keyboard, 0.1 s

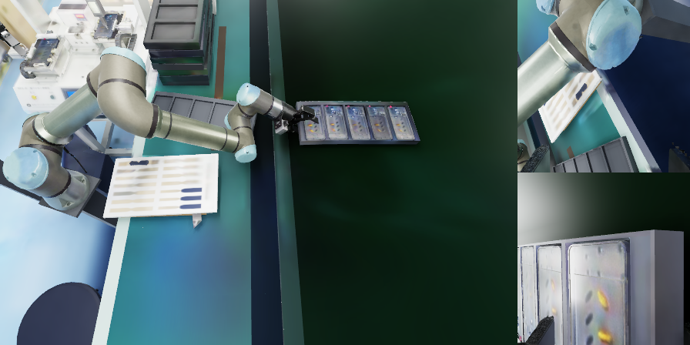R 209 875 610, 80 59 -1, -59 80 0, 88. L -778 622 729, 58 65 -49, -49 76 42, 88. Camera 915, 1 91 42, 100 -1 0

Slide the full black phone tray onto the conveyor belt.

R> a5
